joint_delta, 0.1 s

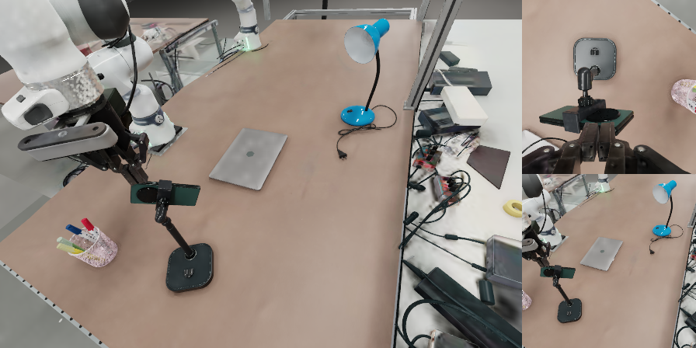R joints -9 -3 -32 -118 -2 117 17, 363 406 289, 1 0 -100, 57 -82 1, 0. Camera 540 836 639, -57 -36 -74, -41 90 -12

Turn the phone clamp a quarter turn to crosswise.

R488494486477499516456499
